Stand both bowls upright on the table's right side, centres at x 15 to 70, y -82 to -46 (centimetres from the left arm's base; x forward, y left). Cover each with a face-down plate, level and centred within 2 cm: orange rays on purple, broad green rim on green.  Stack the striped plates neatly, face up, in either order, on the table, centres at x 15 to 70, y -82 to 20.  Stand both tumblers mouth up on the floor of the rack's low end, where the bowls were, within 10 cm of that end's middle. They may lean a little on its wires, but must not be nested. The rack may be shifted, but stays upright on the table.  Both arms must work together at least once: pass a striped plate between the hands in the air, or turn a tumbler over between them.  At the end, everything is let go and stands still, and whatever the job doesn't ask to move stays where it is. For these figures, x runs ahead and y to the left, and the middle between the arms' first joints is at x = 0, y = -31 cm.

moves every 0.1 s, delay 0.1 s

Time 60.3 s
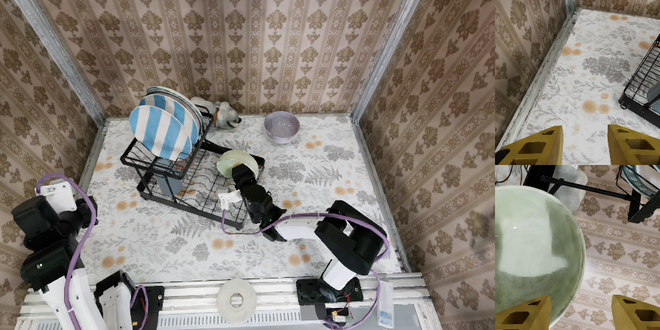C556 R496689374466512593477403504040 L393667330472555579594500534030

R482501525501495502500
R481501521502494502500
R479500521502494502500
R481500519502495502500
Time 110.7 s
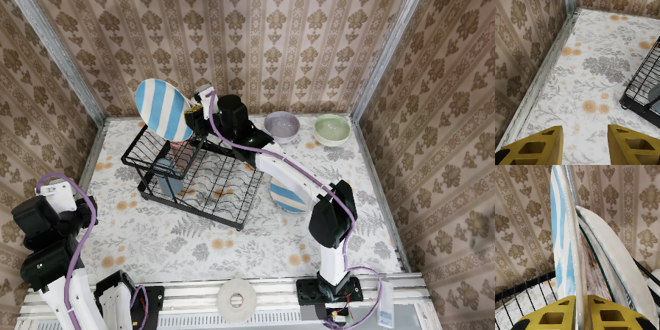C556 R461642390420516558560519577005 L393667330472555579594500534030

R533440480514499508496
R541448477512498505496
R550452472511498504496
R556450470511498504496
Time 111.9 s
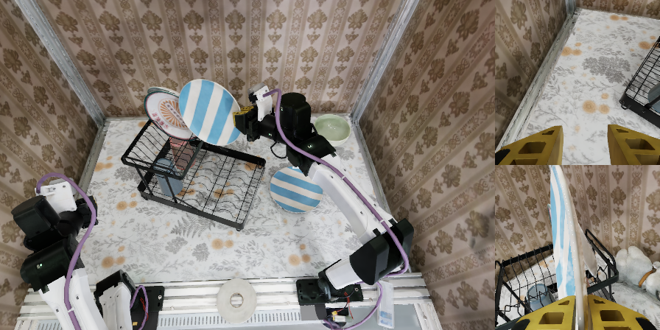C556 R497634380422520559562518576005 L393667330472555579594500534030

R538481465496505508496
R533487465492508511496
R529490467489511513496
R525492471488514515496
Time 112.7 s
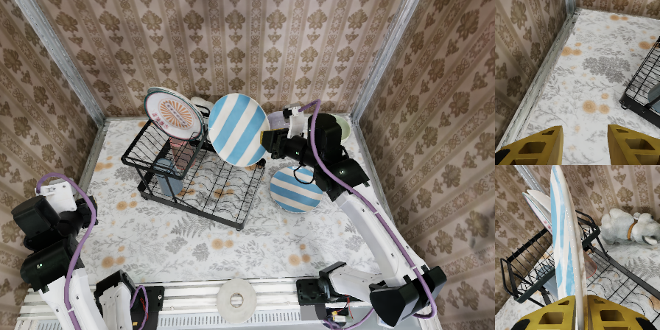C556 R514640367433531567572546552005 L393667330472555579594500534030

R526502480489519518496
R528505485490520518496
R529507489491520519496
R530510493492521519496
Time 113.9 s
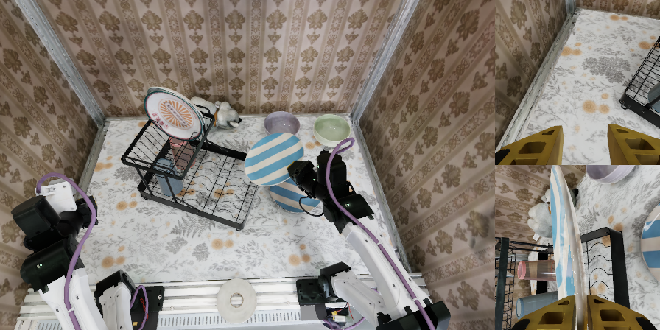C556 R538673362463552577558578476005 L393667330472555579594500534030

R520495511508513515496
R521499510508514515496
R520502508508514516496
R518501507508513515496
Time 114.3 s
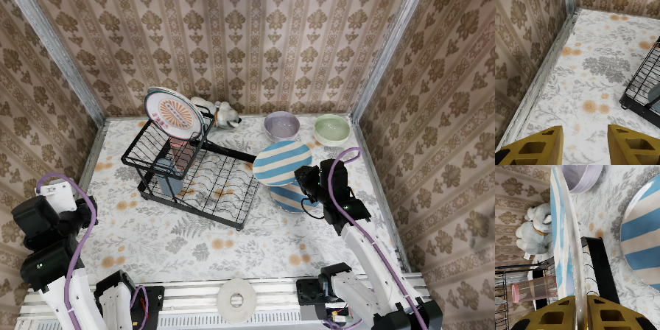C556 R545683363470555578545580461005 L393667330472555579594500534030

R519501506508513515496
R519501506509513515496
R517499506510512514496
R514502505510511513496
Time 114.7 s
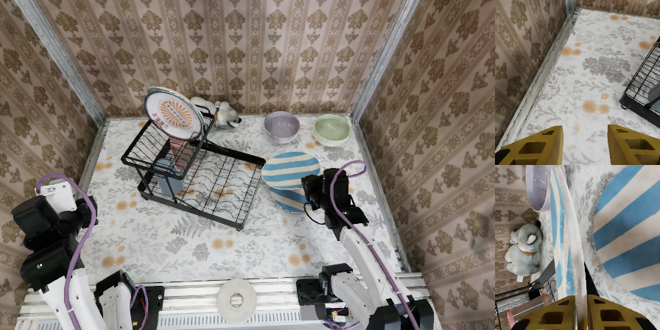C556 R553695362478560577530579447005 L393667330472555579594500534030

R511505506510509513496
R507496508512506510496
R504496510511504508496
R500497512511502506496
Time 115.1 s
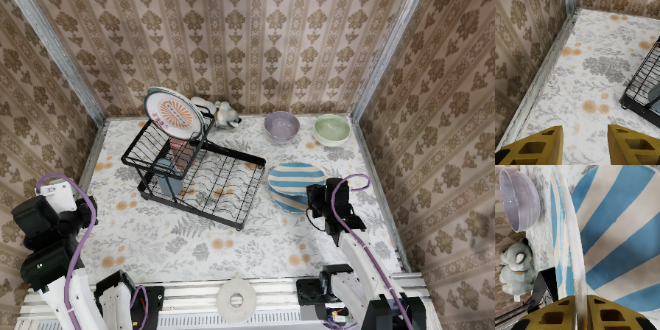C556 R557706360482563576517578440005 L393667330472555579594500534030

R499502513512500505496
R499507511511500503496
R499498511511499503496
R498490513513499502496
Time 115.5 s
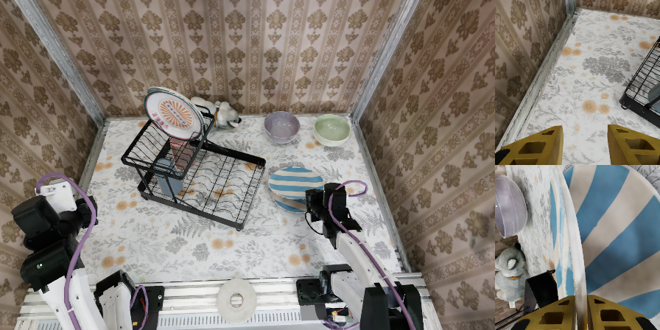C556 R558713360482563575514578439005 L393667330472555579594500534030

R498493511512499502496
R499496506509499501496
R500498502506499501496
R500499499503499500496
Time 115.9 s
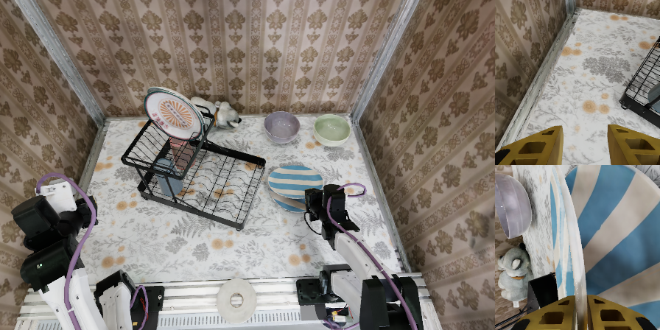C556 R557714361481560578514580442005 L393667330472555579594500534030

R500499499503499500496
R500501497502500500496
R501504496500500500496
R501506494499500499496
R501508492498500499496
R501508492
R501508492
R501508492
R501508492
R501508492
R501508492
R501508492
R501508493
R501508493
R500508493
R501508493
R501508493
R501508493
R497500506501503500520
R494492518504507501520
R495498520501506499515
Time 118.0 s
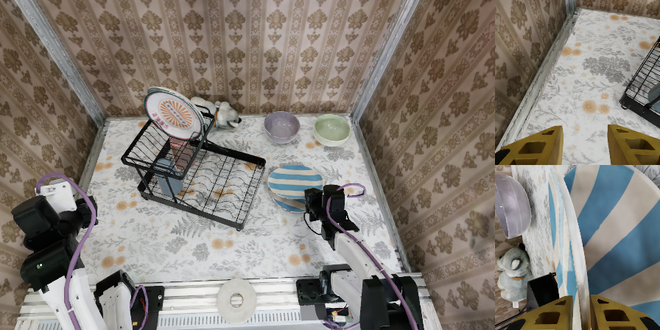C556 R557715361482561577514579440017 L393667330472555579594500534030

R500496522501504498500
R504494521502503497500
R504496518501502497500
R505496507
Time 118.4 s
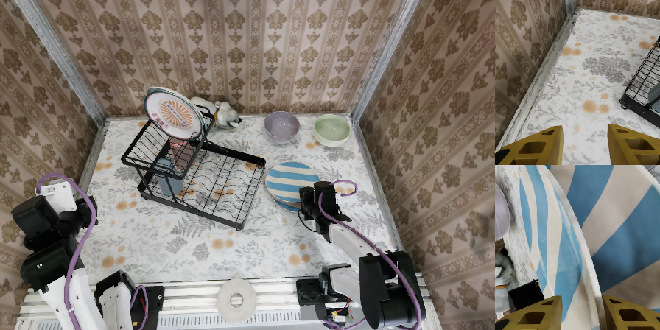C556 R555721363484568572514573434025 L393667330472555579594500534030

R505494498503501499500
R507492489503500499500
R509494480
R509482479502500499500
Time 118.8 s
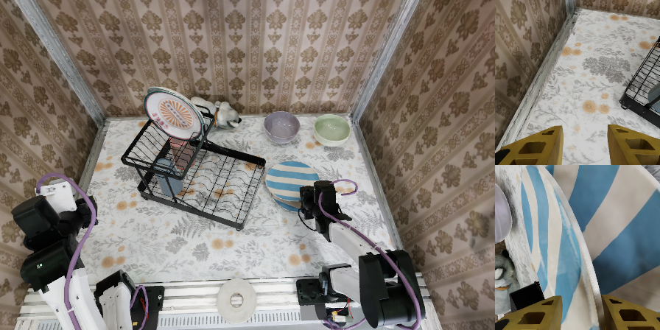C556 R556719363485566573513575435025 L393667330472555579594500534030

R507471481501499499500
R502454485501496496500
R498441489502492494500
R491453496500488489500
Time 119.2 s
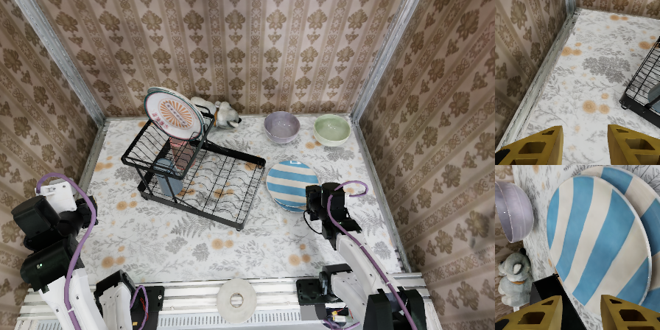C556 R558706360486561578514579441025 L393667330472555579594500534030

R486476500496484484500
R482490505496483480500
R481487510500482479500
R482479513505483479500
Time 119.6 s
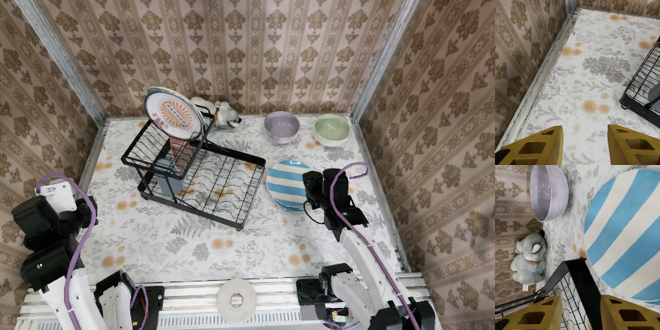C556 R552693363481558579531580448025 L393667330472555579594500534030

R483471515509483480500
R481469516510483480500
R479471516511483479500
R477471515511482479500
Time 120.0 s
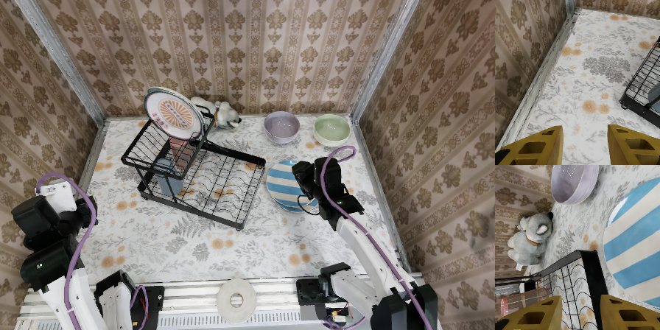C556 R544684368475555580552577463025 L393667330472555579594500534030

R476470514512482479500
R476468514513483479500
R475469513514483480500
R474470513514483480500
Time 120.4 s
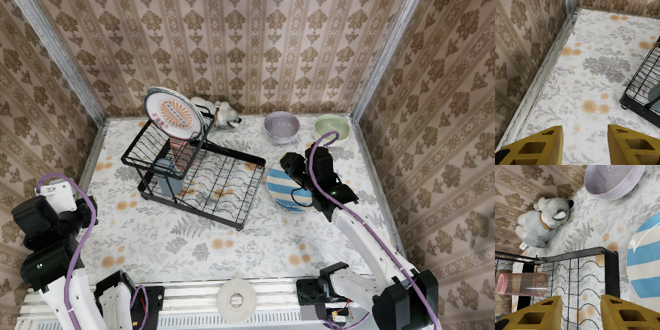C556 R535676372468551580570570483025 L393667330472555579594500534030

R473469513515484480500
R471467513516484480500
R470466511517484481500
R470467510517484481500
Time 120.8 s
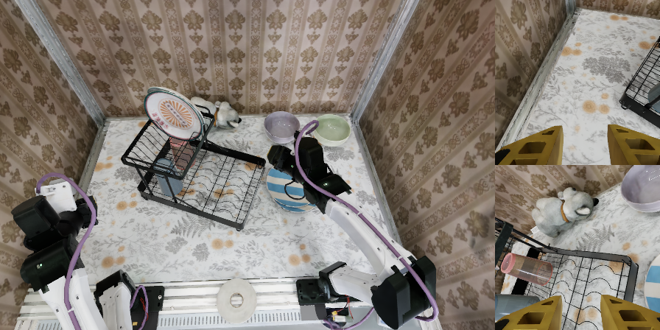C556 R525668374461547579581558506025 L393667330472555579594500534030

R469467510518484481500
R468468509518485481500
R467468508518485482500
R467468506519485482500
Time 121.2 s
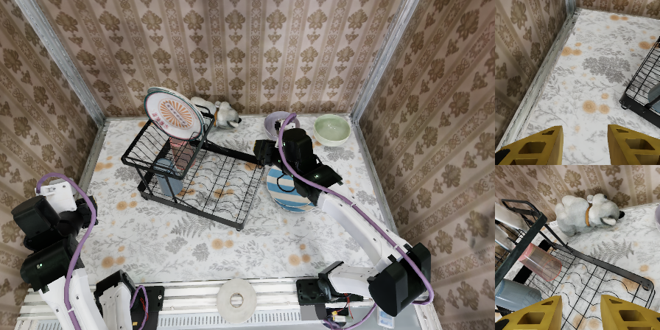C556 R513660376453542578586542529025 L393667330472555579594500534030

R466467505520485482500
R465467503520486483500
R463467503521486483500
R461467501522487484500
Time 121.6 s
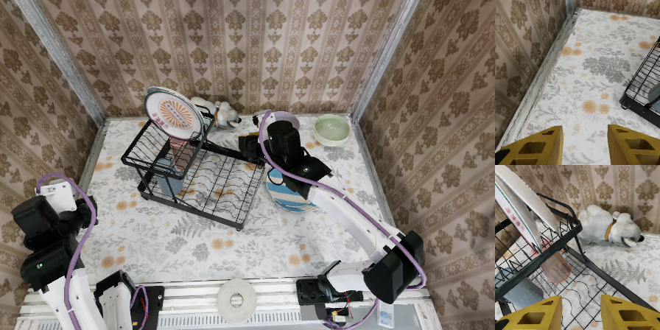C556 R501651376445536576584522550025 L393667330472555579594500534030

R459467500522487484500
R460473504521489486500
R464480509518492489500
R471487511515495491500
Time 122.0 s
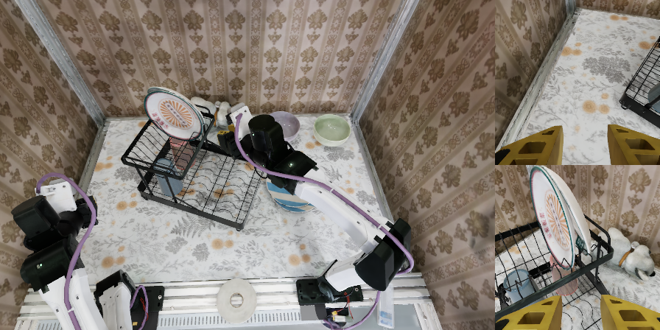C556 R487643374438530572576501565025 L393667330472555579594500534030

R479495514511498494500
R485496515508499497500
R490496515506500499500
R492495514505501500500
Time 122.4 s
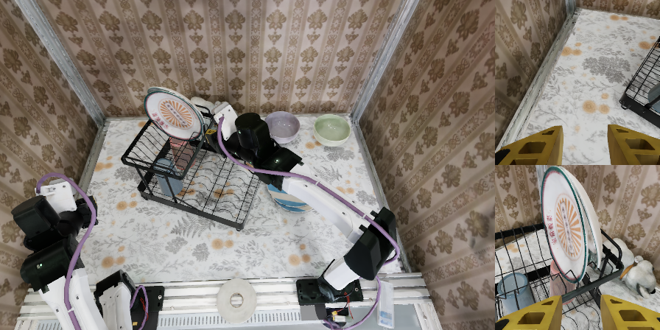C556 R479645377436529572573492568025 L393667330472555579594500534030

R493495512505500501500
R493495511504500501500
R495494509504500501500
R498495505503500501500
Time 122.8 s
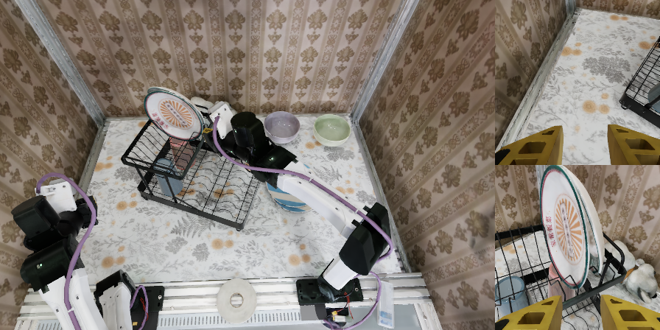C556 R477646379436528572572491568025 L393667330472555579594500534030

R501496502501500501500
R502497501
R502497501
R502497500
R502497501
R502497501
R502497501
R502497501
R502497501
R502497501
R502497500
R502497501
R502497501
R502497501
R502497501
R504508511497501497476
R506519522493503493476
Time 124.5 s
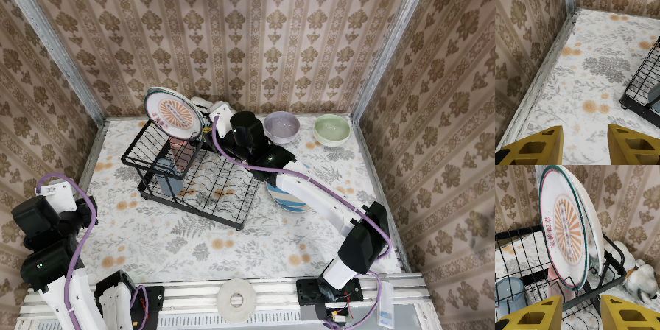C556 R477646380436528572573491568017 L393667330472555579594500534030

R506526528491503491492
R507538530487503487500
R511547528483503485500
R512545524483502485500
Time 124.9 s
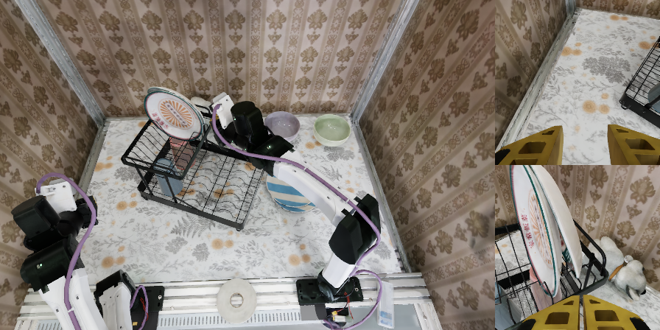C556 R480649390442534574576490564000 L393667330472555579594500534030

R517545522482503485500
R520547520481503485500
R520546518481503485500
R523550515480503485500
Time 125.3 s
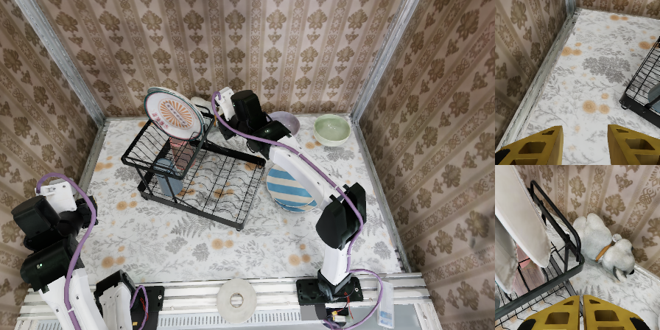C556 R485657400451548572579489561000 L393667330472555579594500534030

R526552513479503486500
R527551510479503486500
R529551508479503487500
R530551506478503487500
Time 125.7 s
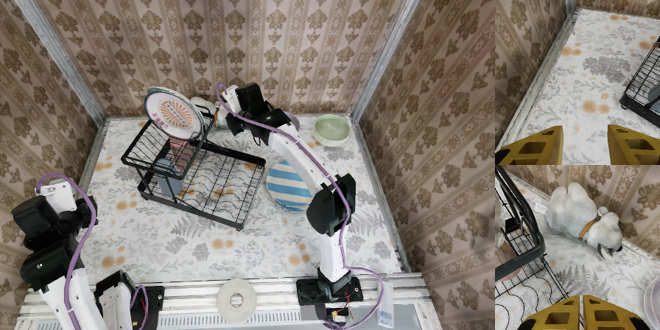C556 R493666408460562568581489557000 L393667330472555579594500534030

R530551503478503488500
R532551500477503488500
R534553496476503489500
R534552494476503489500
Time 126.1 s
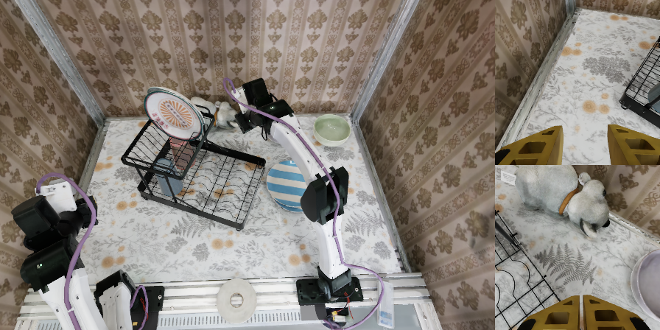C556 R502675413470573561584489554000 L393667330472555579594500534030

R535551490475503490500
R536552487475503490500
R535551484475502491500
R536551481474503491500
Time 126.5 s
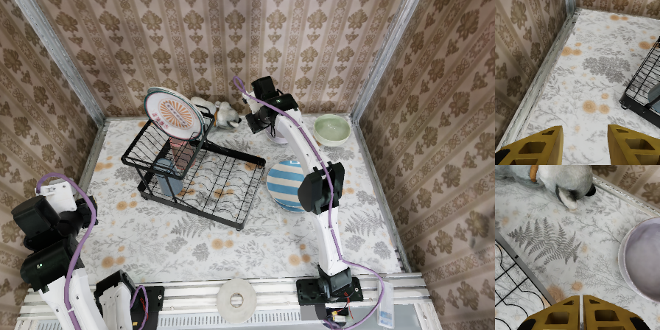C556 R513684416479583551586491550000 L393667330472555579594500534030

R536550479474503492500
R533549477474502493500
R536546474475503494500
R537543474476503495500
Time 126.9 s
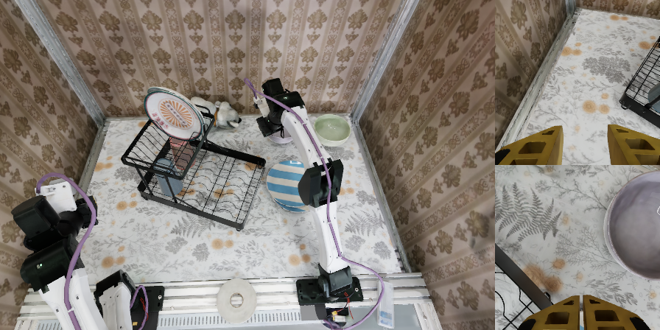C556 R524694416487591539588493546000 L393667330472555579594500534030

R528534475480502496500
R519541476482501497500
R510547477483500497500
R505547478485499498500
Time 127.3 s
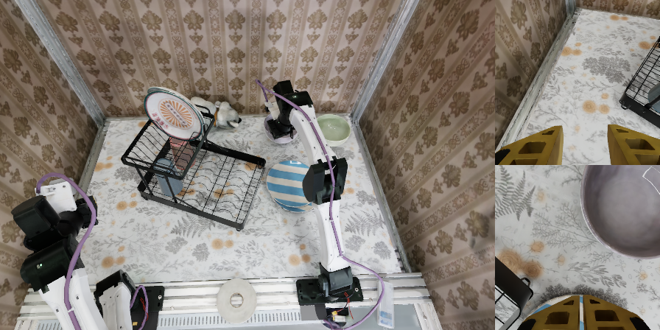C556 R534701415491595530590495543000 L393667330472555579594500534030

R502530486491499499500
R501520491496498500500
R500514492497499500500
R501512491497499500500
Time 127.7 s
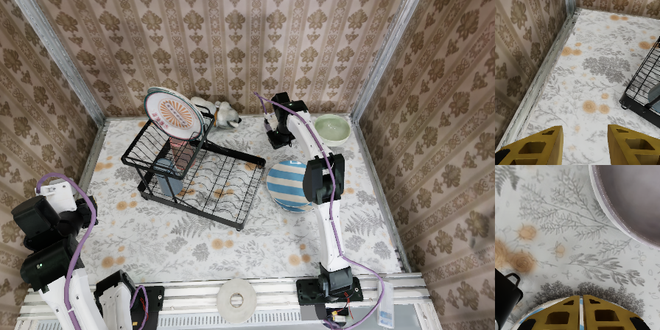C556 R535713412493597522590497543000 L393667330472555579594500534030

R500505492
R500503491
R501501490497499501500
R502499488496499500500
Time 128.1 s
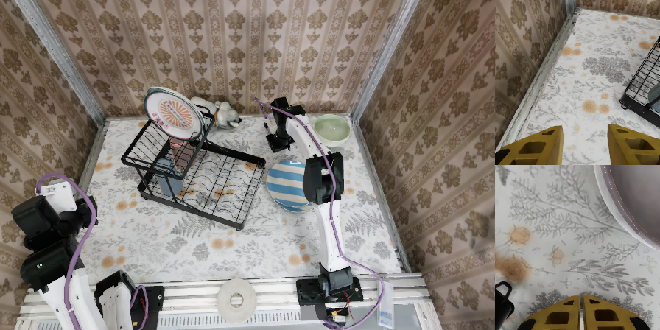C556 R535717412493597522590497543000 L393667330472555579594500534030

R502499487495500498500
R502499486495500498500
R502499486495500498500
R502499485495500499500
R501499485495500499500
R501499485495500499500
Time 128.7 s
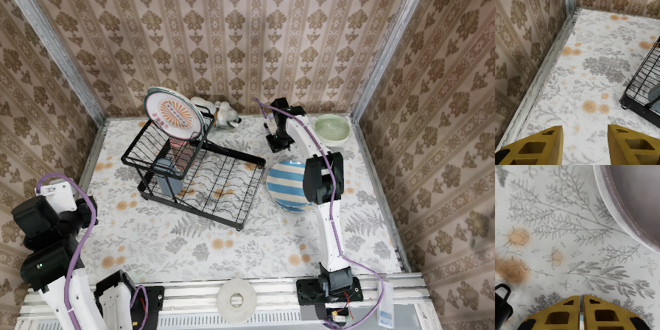C556 R535718413493597522590497543000 L393667330472555579594500534030

R502498486495500498500
R502498486495500498500
R502498486495500499500
R501498486495500499500
R501498486495500499500
R502498486495500499500
R502498486495500499500
R502498486495500498500
R502504487495500499500
R501510489494500499500
R501519491494500499500
R502527493493500498500
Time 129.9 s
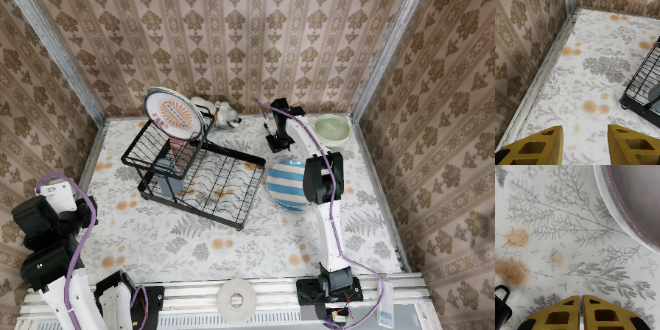C556 R534718413493597522590497543000 L393667330472555579594500534030

R503535493491500497500
R504544491489499495500
R506541485488499495500
R507530481490499496500
